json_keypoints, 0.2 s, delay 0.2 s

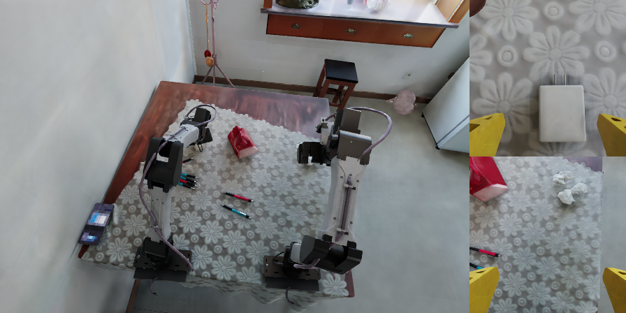R 277 -274 322, 49 -1 -87, 0 -100 1, 94. L 520 187 60, 49 22 -85, 42 -91 0, 82. Camera -190 -15 968, 57 1 -82, 6 -100 3
{"right": {"points": [218.5, -272.7, 426.8, 277.3, -217.3, 321.3, 277.1, -331.3, 323.0]}, "left": {"points": [461.7, 160.5, 161.5, 541.2, 140.3, 60.1, 498.6, 233.1, 59.6]}}

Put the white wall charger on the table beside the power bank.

{"right": {"points": [218.4, -272.6, 426.9, 277.4, -217.3, 321.5, 277.2, -331.3, 323.2]}, "left": {"points": [470.1, 152.7, 169.3, 553.4, 133.4, 70.9, 510.6, 226.0, 69.3]}}
